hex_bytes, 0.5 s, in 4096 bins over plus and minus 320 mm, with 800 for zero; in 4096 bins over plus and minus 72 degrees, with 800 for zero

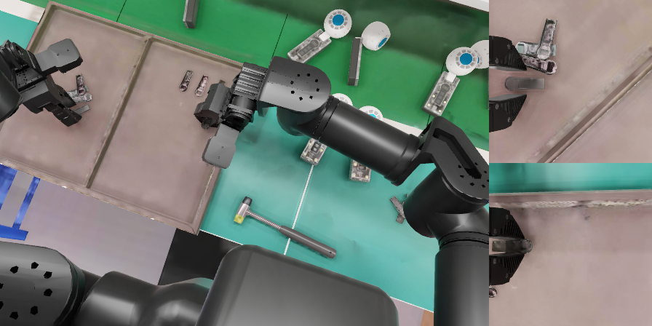R -91 829 253, -32 94 11, -89 -34 31, 18. L -415 838 274, -1 100 0, 45 1 -89, 31. Camera 862, -1 98 18, 100 1 0

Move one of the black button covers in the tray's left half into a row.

7FF7F4816800800800F8F8057FA80C8008057FDB95
